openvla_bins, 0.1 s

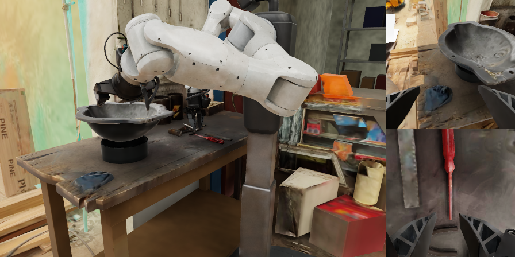R 14 -10 1309, 8 98 19, -67 20 -72, 30. L -200 -67 754, -46 35 81, 83 -16 54, 80. Camera 416, 0 -96 -29

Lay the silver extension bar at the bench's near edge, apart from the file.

122 119 148 129 129 128 102 128 128 128 128 128 128 255
